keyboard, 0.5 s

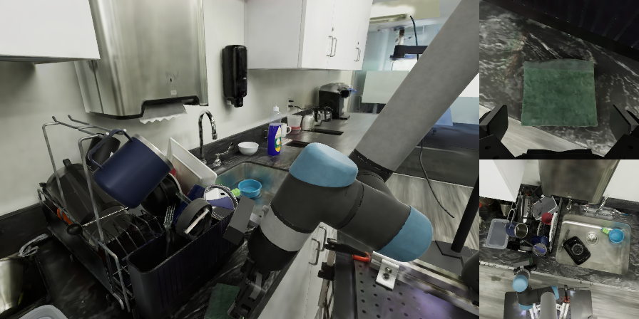R -2 374 317, -41 91 10, 23 0 97, 85. Camera 432, 0 35 94, 100 1 0

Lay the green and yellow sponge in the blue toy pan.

> a10 f23 w3 e1
